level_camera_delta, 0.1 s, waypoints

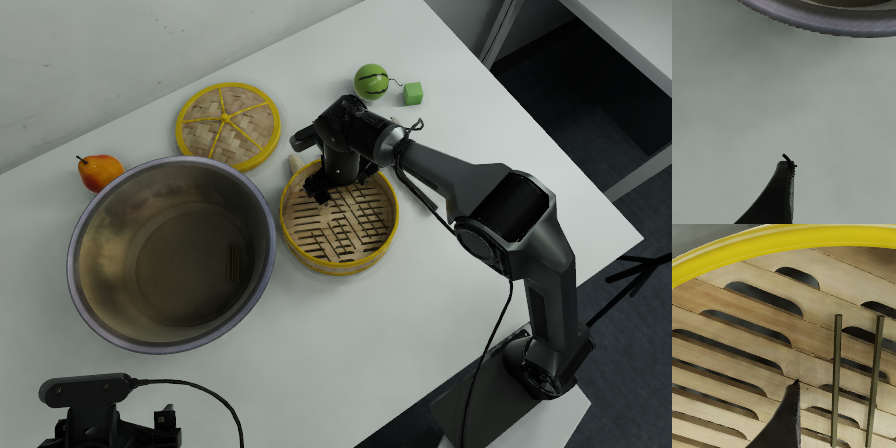R 17 734 346, 2 100 0, 85 -2 53, 74. L -251 601 -38, -11 94 34, 99 9 7, 77. Camera 783, 1 94 35, 100 -1 0

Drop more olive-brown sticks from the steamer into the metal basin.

R502501501500500500501 L500500500499501500501
